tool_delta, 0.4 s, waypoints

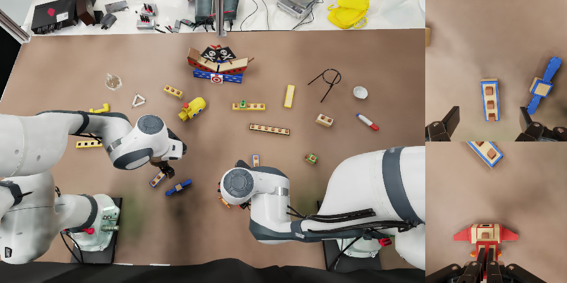R 43 839 54, 1 100 -2, 70 -2 -71, 6. L -251 858 167, -17 97 -17, 71 0 -70, 80. Camera 946, -4 95 32, 100 4 0

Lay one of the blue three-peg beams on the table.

R496490505502500500494 L484495501499498494501
